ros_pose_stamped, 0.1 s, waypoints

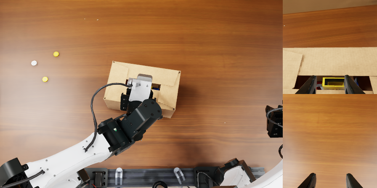R 199 -374 191, 77 2 -64, 2 -100 -1, 35. L 284 32 179, 88 -13 -45, -16 -99 -2, 33. Camera 29 37 896, 30 -1 -95, -1 -100 0
right_pose: {position: {x: 0.1986, y: -0.3736, z: 0.1909}, orientation: {x: -0.906, y: -0.004, z: -0.422, w: 0.008}}
right_gripper: {position: 0.0353}
left_pose: {position: {x: 0.2842, y: 0.0318, z: 0.1794}, orientation: {x: 0.849, y: -0.075, z: 0.523, w: 0.032}}
left_gripper: {position: 0.0330}

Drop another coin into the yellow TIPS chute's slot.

right_pose: {position: {x: 0.1987, y: -0.3740, z: 0.1909}, orientation: {x: -0.907, y: -0.008, z: -0.420, w: 0.011}}
right_gripper: {position: 0.0357}
left_pose: {position: {x: 0.2844, y: 0.0518, z: 0.2294}, orientation: {x: 0.851, y: -0.108, z: 0.514, w: -0.016}}
left_gripper: {position: 0.0324}
